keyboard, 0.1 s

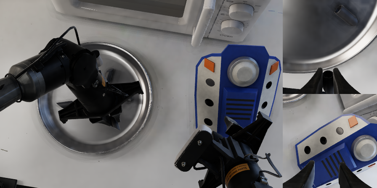R 147 718 96, -3 77 64, 54 -53 66, 30. L -60 813 137, 24 94 -25, 93 -16 32, 12. Camera 893, 0 98 22, 100 0 0

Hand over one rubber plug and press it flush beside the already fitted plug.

R> a3 r1 s1 i1 q3 l2 L> d5 r3 s1 k1 q1 l1 x5
